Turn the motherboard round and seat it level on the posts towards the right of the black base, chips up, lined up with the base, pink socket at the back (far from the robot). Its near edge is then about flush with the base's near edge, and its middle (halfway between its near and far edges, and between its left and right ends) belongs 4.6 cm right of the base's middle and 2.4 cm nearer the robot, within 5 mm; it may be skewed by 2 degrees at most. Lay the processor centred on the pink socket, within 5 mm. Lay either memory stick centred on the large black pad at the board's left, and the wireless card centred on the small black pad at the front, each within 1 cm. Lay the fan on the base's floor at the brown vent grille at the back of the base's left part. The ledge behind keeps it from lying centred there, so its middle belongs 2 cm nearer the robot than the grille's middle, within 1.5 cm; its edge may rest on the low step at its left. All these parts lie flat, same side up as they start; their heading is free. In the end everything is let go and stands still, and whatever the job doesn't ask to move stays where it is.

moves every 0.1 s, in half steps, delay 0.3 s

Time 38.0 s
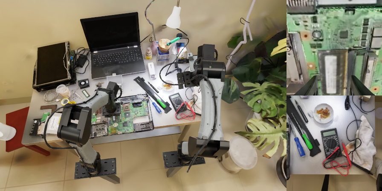C559 R549667368495589545599499514098 L451737356501600502599499513037

L502444506516500495500
L502418506522500494500
L482400527528498494500
L463394551530496496500
L430424585526494500507
L407456605520494505507
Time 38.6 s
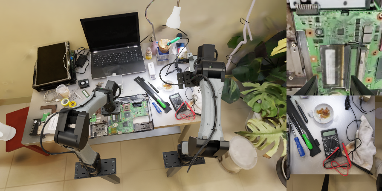C559 R549667368495589545599499514098 L451730357503600508599496513037

L393484612513496507517
L390500614507498508514
L390498614507498508520
L390492618511498507514
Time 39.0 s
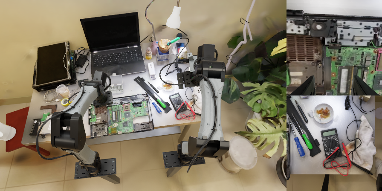C559 R549667368495589545599499514098 L440720370502598520598494519046

L392494614509498507519
L391496610507498508513
L393498608506496506510
L393496608506496506500
